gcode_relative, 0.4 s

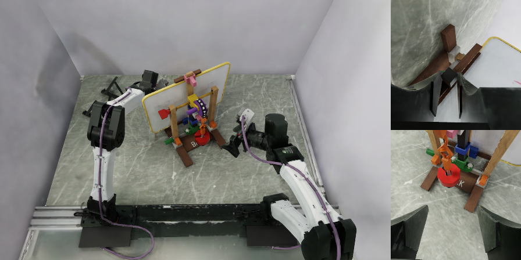R 249 -154 194, 52 76 -39, 83 -56 0, 82. L 459 32 88, 20 -79 -58, 26 -53 81, 25. Camera -180 -11 963, 51 -2 -86, -1 -100 1

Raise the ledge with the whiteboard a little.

T1 G91 G1 X0.0 Y0.0 Z0.0 A0.0 B0.0 C0.0 S81.7
T2 G91 G1 X-0.9 Y0.6 Z8.6 A0.2 B0.2 C0.3 S21.3
